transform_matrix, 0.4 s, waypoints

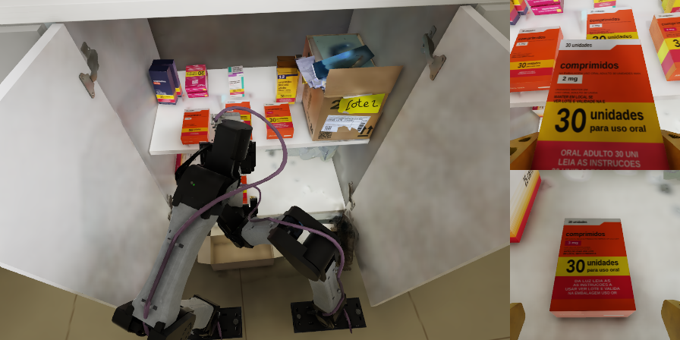R 376 77 71, 85 -3 -52, -2 -100 2, 94. L 331 73 416, 84 0 -55, -2 -100 -4, 71. Camera -97 34 938, 57 -3 -82, -7 -100 -1
right matrix: 0.518 -0.021 0.855 0.376 0.008 -1.000 -0.030 0.077 0.855 0.022 -0.518 0.071; gripper: 0.094
left matrix: 0.548 -0.024 0.836 0.331 -0.044 -0.999 0.001 0.073 0.835 -0.038 -0.549 0.416; gripper: 0.071

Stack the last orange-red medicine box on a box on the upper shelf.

right matrix: 0.519 -0.017 0.854 0.403 0.010 -1.000 -0.025 0.079 0.854 0.021 -0.519 0.050
left matrix: 0.519 0.009 0.855 0.398 -0.010 -1.000 0.017 0.048 0.855 -0.017 -0.519 0.419; gripper: 0.069
